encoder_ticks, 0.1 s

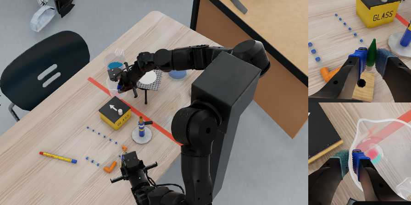R joints 56 4 -66 36 36 24 -29, 433 -14 83, 37 39 -84, 82 -57 10, 4. L joints 32 -35 0 79 -13 -26 -33, 208 198 98, 82 -46 -34, -49 -87 1, 12. Camera -186 544 1206, 35 -44 -83, -78 -63 1
2684,2099,1294,2463,2459,2318,1712,4,2413,1650,2045,2946,1898,1754,1676,12

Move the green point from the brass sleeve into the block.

2683,2102,1295,2464,2459,2316,1709,0,2386,1643,2059,2889,1914,1738,1636,0
